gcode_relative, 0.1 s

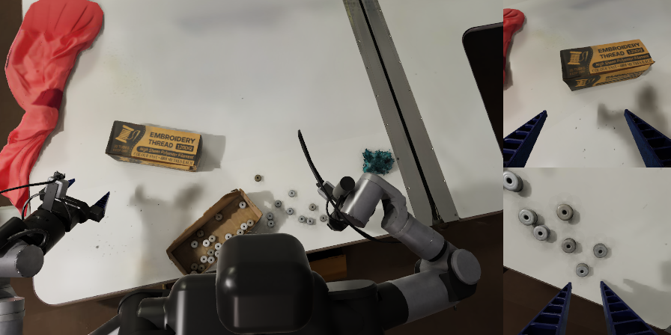R 247 -292 65, 4 2 -100, 63 -78 1, 39. L 339 417 222, 74 -31 -60, -39 -92 -1, 103. Camera 71 -1 1221, 29 -2 -96, -5 -100 1

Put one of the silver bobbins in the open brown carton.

T1 G91 G1 X-2.3 Y-1.3 Z-1.3 A-0.4 B0.7 C0.3 S37.7
